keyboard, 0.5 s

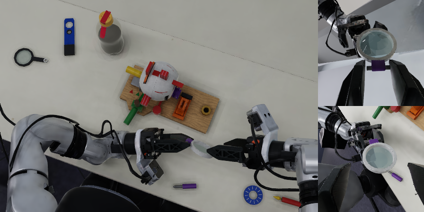R 124 785 121, -81 55 18, 58 76 29, 68. L 57 820 139, 95 -32 -4, 30 84 45, 28. Camera 941, 0 97 26, 100 0 0

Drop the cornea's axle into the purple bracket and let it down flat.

L> s1 x28
